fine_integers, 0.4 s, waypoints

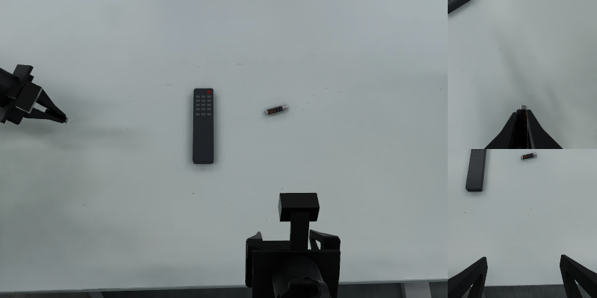R 558 -131 155, 36 57 -74, 84 -55 -1, 69. L 378 281 54, 49 -45 -74, -82 -52 -23, 9. Camera 404 -213 805, 22 34 -91, 83 -55 0
55777,-13108,15529,-23245,-12559,-8913,6883,37824,28110,5364,23995,-14618,10542,948

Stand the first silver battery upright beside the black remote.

55785,-13144,15514,-23246,-12558,-8911,6986,41705,25897,7881,22580,-20886,8733,340
